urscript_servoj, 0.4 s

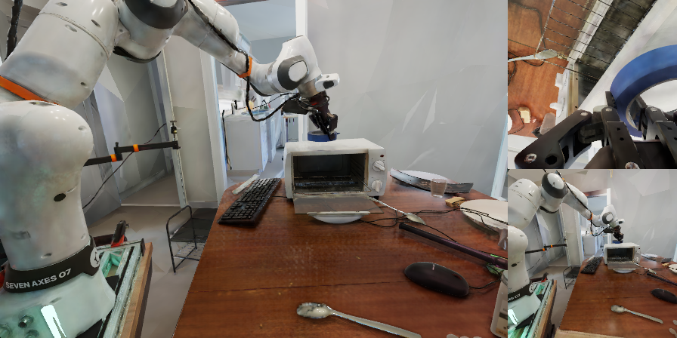R joints 50 37 -30 -85 16 143 12, 738 332 257, 41 7 -91, -10 99 3, 20. Camera 253 -460 407, 23 93 -28, 96 -26 -7
servoj([0.8660, 0.6500, -0.5319, -1.4903, 0.2820, 2.4948, 0.2114])
rq_move(196)

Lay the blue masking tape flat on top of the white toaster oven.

servoj([0.8209, 0.8363, -0.5221, -1.2690, 0.2791, 2.4437, 0.2847])
rq_move(255)
